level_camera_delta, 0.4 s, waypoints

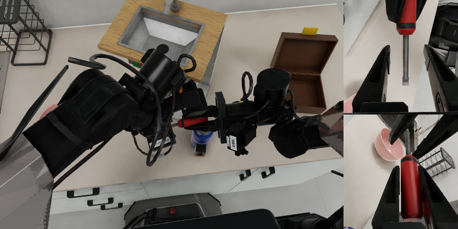R 38 527 227, -99 14 -7, -15 -78 61, 18. L -8 518 208, 34 92 20, 28 11 -95, 34. Camera 763, 0 91 42, 100 0 0

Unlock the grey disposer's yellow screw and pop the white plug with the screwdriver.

R513509513484504498485 L493480497500500499499
